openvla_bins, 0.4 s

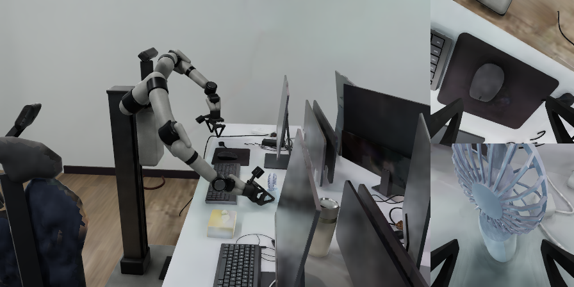R 228 225 1679, 86 24 45, 37 31 -87, 88. L -1 -58 2127, 0 94 35, -40 -32 86, 89. Camera 822, 0 -94 -34

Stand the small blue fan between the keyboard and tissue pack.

144 128 134 128 129 128 252 128 128 128 128 128 128 255
